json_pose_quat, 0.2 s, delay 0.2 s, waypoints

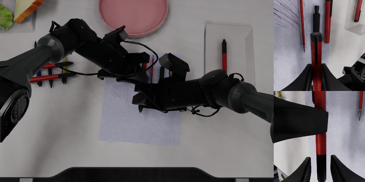R 294 -18 66, 14 69 -71, -6 -71 -70, 27. L 354 -18 67, -15 -69 -71, -3 -72 70, 12. Camera -2 -4 864, 37 0 -93, 1 -100 0
{"right": {"position": [0.294, -0.018, 0.066], "rotation": [0.374, -0.924, 0.054, -0.053], "gripper": 0.027}, "left": {"position": [0.354, -0.018, 0.067], "rotation": [0.374, 0.924, -0.044, -0.062], "gripper": 0.012}}

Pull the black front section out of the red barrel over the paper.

{"right": {"rotation": [0.374, -0.925, 0.052, -0.049], "gripper": 0.000}, "left": {"position": [0.355, -0.015, 0.066], "rotation": [0.376, 0.923, -0.052, -0.064], "gripper": 0.000}}
